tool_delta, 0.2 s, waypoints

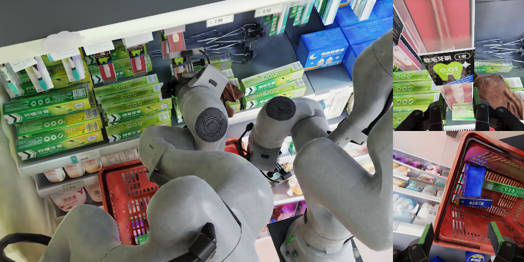R 162 1326 609, -11 99 -1, -79 -10 -60, 84. L -36 1062 751, -20 60 77, 97 0 25, 40. Camera 1250, 0 87 49, 100 0 0

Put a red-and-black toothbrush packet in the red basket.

R498498500500501502499 L490492487503504498460
